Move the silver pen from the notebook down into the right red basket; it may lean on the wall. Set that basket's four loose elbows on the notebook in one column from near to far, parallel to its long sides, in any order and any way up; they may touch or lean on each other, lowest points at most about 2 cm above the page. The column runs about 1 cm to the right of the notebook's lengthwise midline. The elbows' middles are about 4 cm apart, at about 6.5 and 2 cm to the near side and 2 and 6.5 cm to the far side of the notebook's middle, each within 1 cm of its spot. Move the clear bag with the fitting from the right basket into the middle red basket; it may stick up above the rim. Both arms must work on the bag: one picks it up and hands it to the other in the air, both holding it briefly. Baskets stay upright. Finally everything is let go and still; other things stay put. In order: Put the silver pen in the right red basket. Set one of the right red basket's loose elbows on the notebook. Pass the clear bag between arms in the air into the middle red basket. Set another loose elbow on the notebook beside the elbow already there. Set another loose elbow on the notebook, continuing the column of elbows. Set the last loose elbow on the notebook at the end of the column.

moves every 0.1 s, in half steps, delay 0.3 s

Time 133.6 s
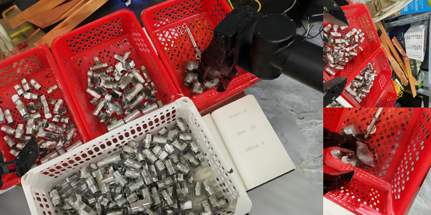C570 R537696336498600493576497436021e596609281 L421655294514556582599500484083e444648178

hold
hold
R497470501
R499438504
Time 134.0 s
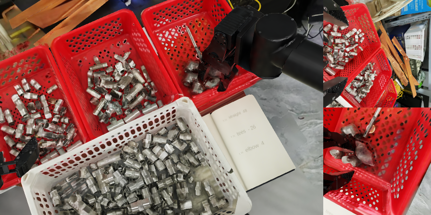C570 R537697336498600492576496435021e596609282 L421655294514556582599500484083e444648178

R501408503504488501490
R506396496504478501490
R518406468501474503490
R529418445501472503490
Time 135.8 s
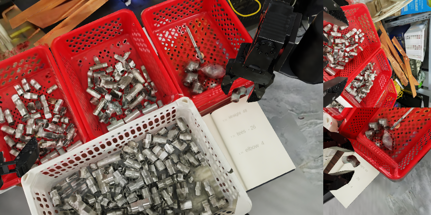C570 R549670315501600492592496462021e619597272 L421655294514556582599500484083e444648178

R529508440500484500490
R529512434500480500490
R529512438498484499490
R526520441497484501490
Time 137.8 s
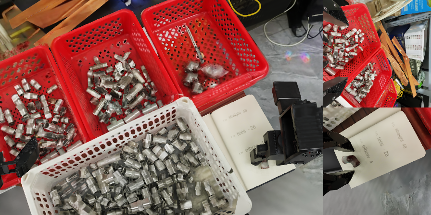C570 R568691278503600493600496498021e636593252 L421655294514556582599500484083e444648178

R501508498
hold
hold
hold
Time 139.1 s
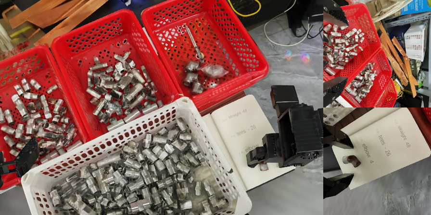C570 R568694277503600492600496498037e636592253 L421655294514556582599500484083e444648178

R498436506
R494420517503482503500
R493418519503466503500
R487440540505462504500
R478464560505462504500
R477482568502462501500
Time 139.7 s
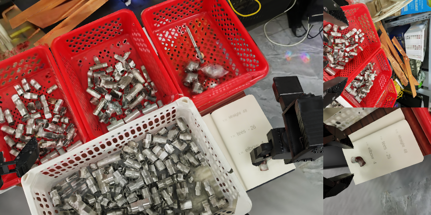C570 R567681278504600491600497508037e636590254 L421655294514556582599500484083e444648178

R477490573502462501500
R477496575501466503500
R475500574503470503500
R484500556502480501500
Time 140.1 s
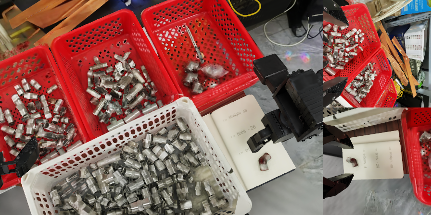C570 R563674288504600494593499537037e630590263 L421655294514556582599500484083e444648178

R482498553502478501500
R479500563501470503500e444490547
R481498551501478503500e454486538
R486496555502480501500
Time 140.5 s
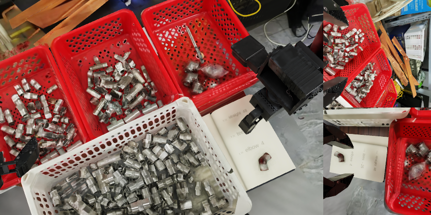C570 R559674301504600496583499556037e619591274 L421655294514556582599500484083e444648178

R481500561500472500500
R478498547499478502500
R478498547499480502500
R478500560499472502500
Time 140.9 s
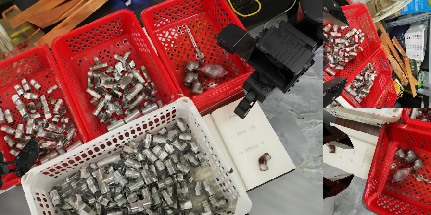C570 R555674313504600497570499572037e609589282 L421655294514556582599500484083e444648178

R477492556502474501500e461450524
R478492560502468501500e461454520
R471494566501464503500
R477496549499470502500
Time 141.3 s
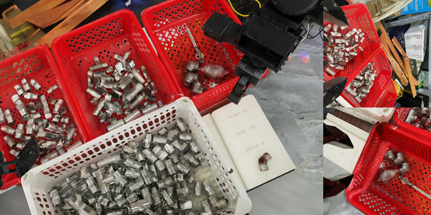C570 R551675321503600497560501580037e600587287 L421655294514556582599500484083e444648178

R482504549500466500500e464456512
R484512556503464499500
R498510535501480498500
R499518525501480498500
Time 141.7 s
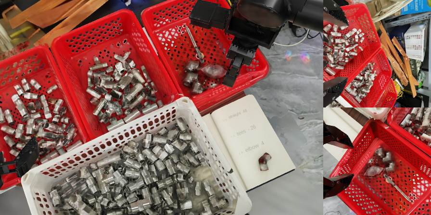C570 R546674333501600498542501591037e593579290 L421655294514556582599500484083e444648178

R493526530500474500500
R492524521500478500500
R501524513500484500500
R500528504500486500500
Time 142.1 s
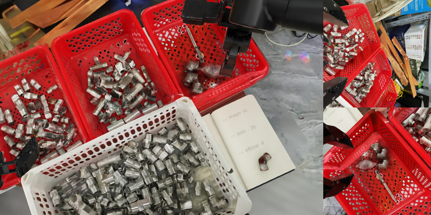C570 R543676342501600500523500597037e587574291 L421655294514556582599500484083e444648178

R500528500500488500500
R500522500498490499500
R500518500498492499500
R500516500500492500500
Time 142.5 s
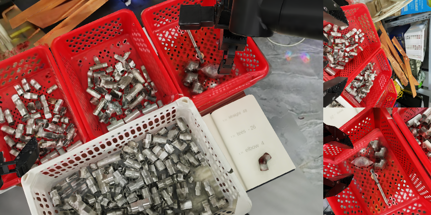C570 R542681345500600501509499600037e585576292 L421655294514556582599500484083e444648178

R503516499499492502500
R503516499497494501500
R505516498498496499500
R503510499
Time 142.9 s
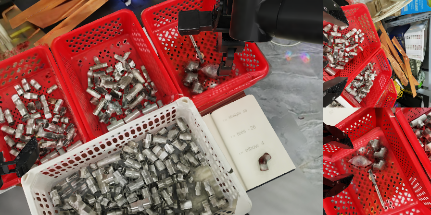C570 R541684346500600501503499600037e585577292 L421655294514556582599500484083e444648178

R499504497
hold
hold
hold
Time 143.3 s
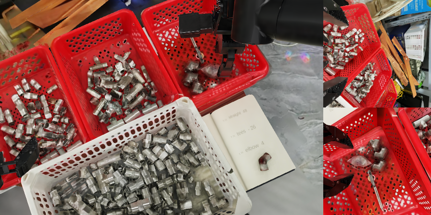C570 R542686346500600500499500600037e585578292 L421655294514556582599500484083e444648178

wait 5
R500518500
R501532498
R501528496
R502520501
R500518504
R501520503
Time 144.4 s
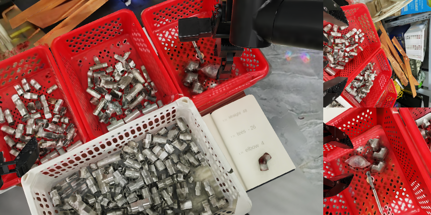C570 R542690346500600500499500600037e584580292 L421655294514556582599500484082e444648178

R502516501
R500514500
R499512502
R499512502
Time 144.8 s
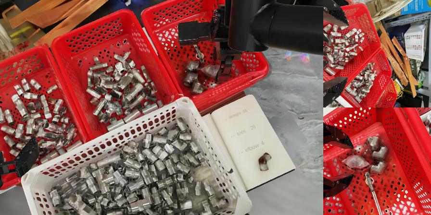C570 R542694346500600500499500600037e583583292 L421655294514556582599500484082e444648178

R501512503
R502508501
hold
hold
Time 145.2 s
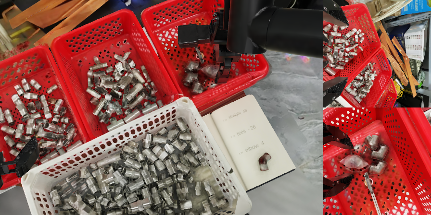C570 R542697346500600500499500600037e582585292 L421655294514556582599500484082e444648178

hold
R499498502500500500462 L522496521505504498460
R499498502500500500462 L544492542508510495460
R499500502500500500472 L539494534507510494461
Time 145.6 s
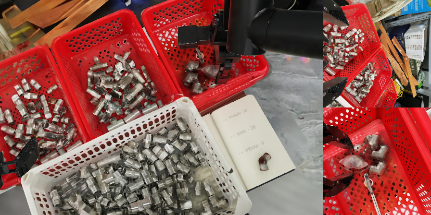C570 R542697346500600500499500600037e582585292 L421655294514556582599500484082e444648178

R500500500500500500473 L538490531507508494474
R500500500500500500473 L549488540509508493491e498504516
L562484546512510492500e497504518
L537492527507508494500
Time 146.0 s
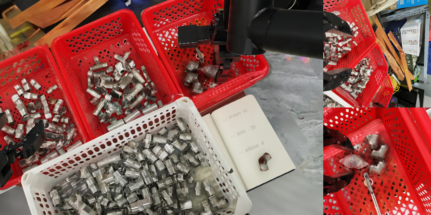C570 R542697346500600500499500600028e582585292 L427654300519552583598498479045e445650181

R500480500 L538490525505506493500
R500460500 L552486532508506490500
R499446504 L566480540511510487500
R499464504 L542488524505506491500e490500509
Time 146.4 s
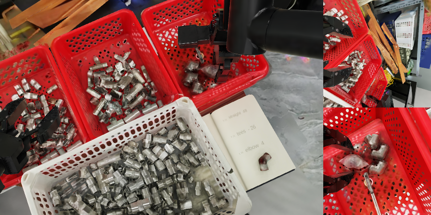C570 R542697346500600500499500600028e582585292 L436651306526546585596495473040e445650184

R494458500502502511490 L541486522503504491500e486500510
R491442495503504520490 L551482523505506487500
R490426503506504524490 L565476531508508484500
R485450499503502516490 L542484520506504489500
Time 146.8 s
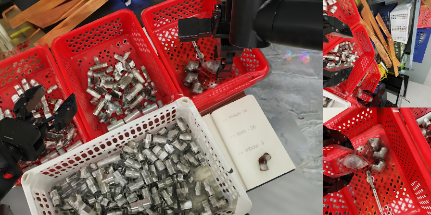C570 R541689345499600500499500600028e585580292 L447648313533539586594489469040e448651188

R479458494503502514490e535498487 L543484516503504486500e500502511
R467454486503504520490e542500484 L557480519501502481500e504502518
R463446486504504525490 L567476521501504479500
R476464491501502513490 L544484514501504485500
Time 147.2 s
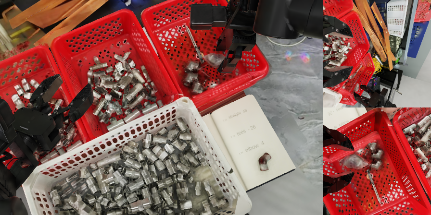C570 R540679345486599502502498600028e596575289 L457644317540532586592482465040e451652192

R466468489504502517490 L545486510496502482500
R448464479505504525490 L560484512493500474500e521502525
R453468478502504522490 L558480511496502477500e504500517
R449472477502502522490 L544494503490502481500
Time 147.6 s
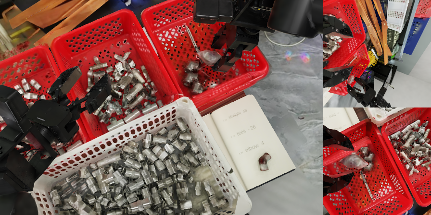C570 R534671342474596505505496600028e603575286 L467641320545527585588470463040e454653196

R441470474504504525490 L540500502486500480500
R442470472502504522490 L538496501487500478500
R438470473504504523490e518532487 L530504499484498481500
R440470473504504525490e520536486 L527508497483498483500
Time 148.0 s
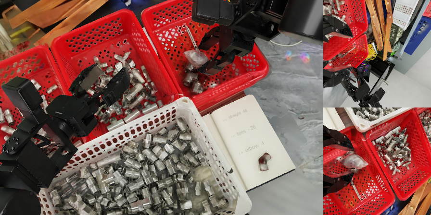C570 R524665338458590508509495599028e608577283 L478639322549525583582454466040e456653200

R445474471500504523490 L525510496484500486500
R465480485501502513476 L516506497489500489500e483500504
R473482488502500511477 L511506498490500492500e486500503
R471482487501502513477 L511512493489500496500
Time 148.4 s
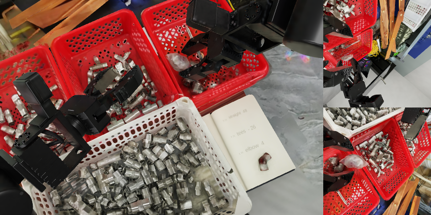C570 R512660332444582512513495599024e612581281 L485640321552528581575440473040e456653202

R473486486502502511477 L511510493489500494500
R478488490503502510490 L508504496492500493500e482498497
R482488491502502507490 L504506500493500495500e468498494
R486490493500500506490 L506510496
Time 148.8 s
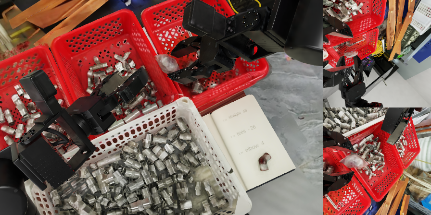C570 R506657330438577513515495599023e613583280 L487642320553532579572435478040e455653204

R487490495 L508506496496500499500
R491492497500502504490 L505506498494500498500e467496492
R489492496e503512497 L505504498e455494490
R489494494500500504490 L504510495496502500500
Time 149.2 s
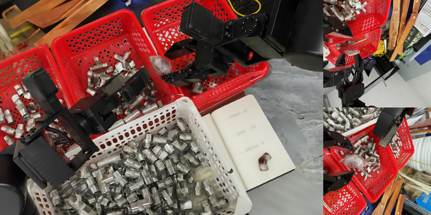C570 R502655328434574515516494599023e614585279 L488642320554534577570431481040e451653203

R489492496500500504490 L507508494494502498500
R494494498 L503504497e477496494
R497494501 Le477496494
R497496501 L501504498
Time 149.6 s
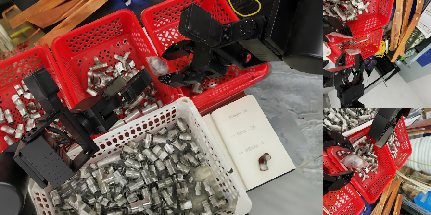C570 R500654327432572515517494598023e614586279 L489643320554535577569430483040e446652202

R497496501
R499496502
hold
hold
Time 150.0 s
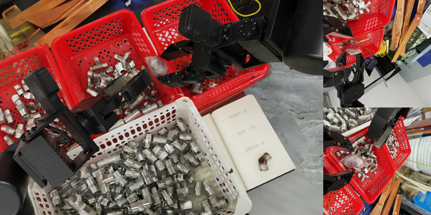C570 R499654327432571515517495598023e614587279 L489643319555535576569429484040e443652202

R497496501
R497496501
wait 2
L513508518
L523514530
L521508525e479496509
L518506520e466492506
L517512517
L517508517
L512504515e478494509
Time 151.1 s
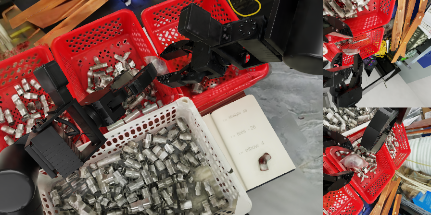C570 R499653327432571515517495598023e614587279 L492645324554535576568429484040e442651204

L510502512e470492506
L510506508
L510502508
L507502509
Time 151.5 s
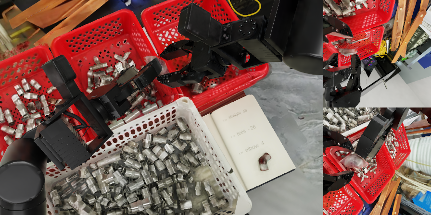C570 R499653327432571515517495598023e614587279 L494647327554536576569429484040e439650207

L507500509e481494506
L507500509e476492506
L505502504
L504500500
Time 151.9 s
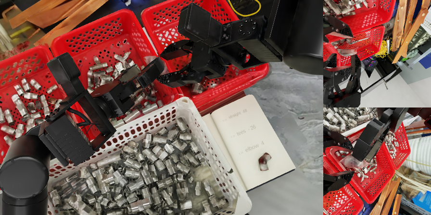C570 R499653327432571515517495598023e614587279 L496648329554536576569429484040e437650208

hold
hold
L500498500502500501460
L500498500502500501460
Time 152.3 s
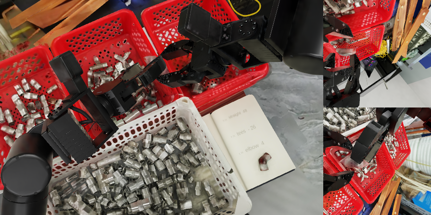C570 R499653327432571515517495598023e614587279 L497649330555536576569429484040e434649209

L501498498500500500469
L503496497501500498488
L505494498501500498489e485494501
L504494500500500500489e482494502
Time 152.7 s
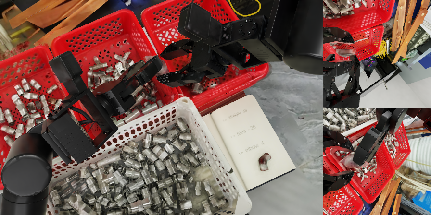C570 R499653327432571516517495598023e614587279 L496649330554536576569430484012e434649209

L505496498500502500489
L505496498
L505496498
L505496498
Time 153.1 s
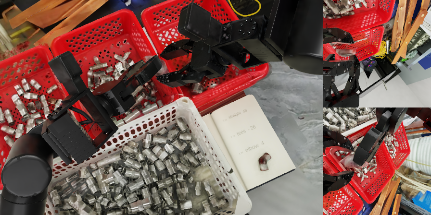C570 R499653327432571516517495598023e614587279 L496649330553536576569429485011e432648208

L505496498
L505496498
L505496498
L504496500
L504496500
L504496500
L504498500
L504498500
L504496500
R501500498500500500525 L503496499
R501500498500500500525 L503496499
R500500500500500500522 L503496499
R501502503500500500510 L499500502502498501492
L494504504501498503492
L497502501500498500492
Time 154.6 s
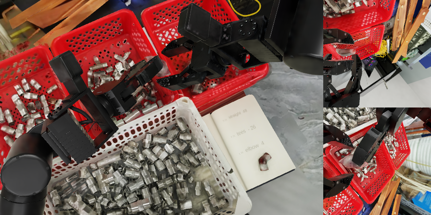C570 R499653327432571515516494598041e614586279 L497648329555536576568429484008e432648209

L495502502
L495502502
L494502504
L494502504
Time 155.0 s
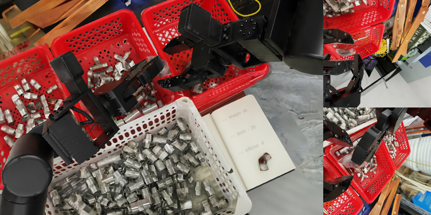C570 R499653327432571516516494598047e614586279 L497648329555535576569429483008e432648209

R522478493 L494502504
R542456490 L494502504
R532462499 L494502504
R528476504498510499500 L495502502
R539484504493518497500 L495502502
R535494520492528493500 L496502500
R520508520490532492500 L496502500
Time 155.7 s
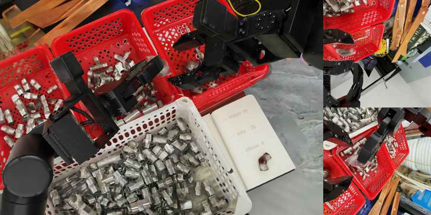C570 R505648326432571516517494598047e618584276 L497648330555535576568429483008e432648208

R513518522488532491500 L497502501e489496502
R516524525488532491500 Le489496502
R516526525488532491500e477524515 L498504499
R516528525486534493500e477526515
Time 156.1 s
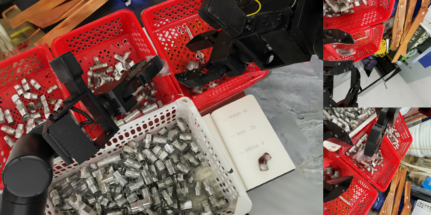C570 R511648328438575522535501594047e619583275 L497648330555535576568429484008e432648208

R514526525486534493500
R518526526486534491500
R516526525486532491500 L476508506491498507492
R517530523486532493500 L453512512482496513492
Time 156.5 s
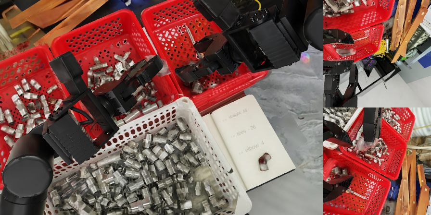C570 R514654332449581528557507582047e614586279 L497648330554535576568429484008e431648208

R515528523488532493500 L435508521479492516492
R516526521488530491500 L430510523477492517492
R508518512491520495500 L451504518485496512492
R508516512493522495500 L448504519485494512492
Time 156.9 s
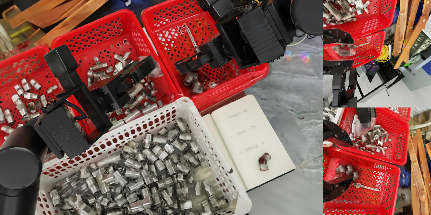C570 R517660337463588530577511562047e609588282 L491650331550545574573432492008e428646213

R512520513490528492500 L438514518477492515492
R507518509491518495500 L451508518485494512492
R508518512491520495500e481518506 L453506517484496513492
R513520516488530491500e474522507 L441518516475494516492
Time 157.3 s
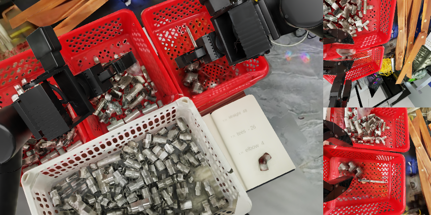C570 R519664340473591530588511546047e605590284 L479653334541561568579440506008e424641222

R503514510491520497500 L455506517485494512492
R509522516493520497500 L464510516485494512492
R515534523489530494500 L457522514475494516492
R515540518486532491500 L449532522472492517492
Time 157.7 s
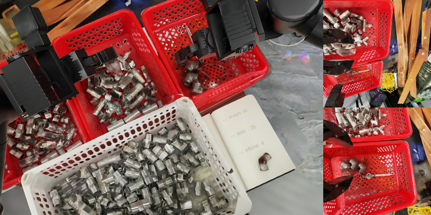C570 R521668342482595527595510530047e600593286 L468656338532573560584449517008e420635231

R512536515486530491500 L452540525475494516492
R508524512491520495500 L470534517482496513492e491464535
R509522510491522495500 L486540516482496513492e499468536
R509524510489526494500 L488554515480494514492
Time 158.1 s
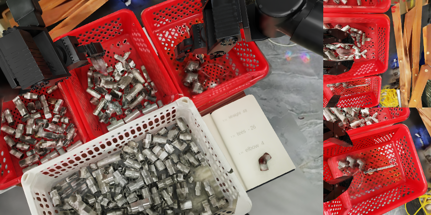C570 R523673346490597523599508513047e595596287 L459660340522584549588461528008e420630239

R505522508491520495500 L493548512482494513492
R508524507495512496500 L499538508491498507492
R506522507497508497500 L497534507e497488509
R503522503497506497500 L497532503e492490504
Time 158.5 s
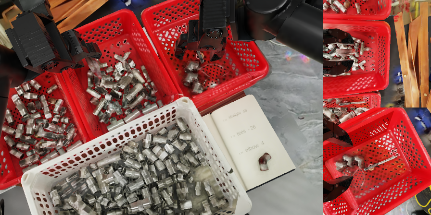C570 R524678348497599517600504495047e589598288 L454670344511592537589474537008e421624247

R501516503498506499500 L494524500
R503514503 L496520500497500503492
R503512503498502499500 L497518501
R502508501e492490505 L501514503
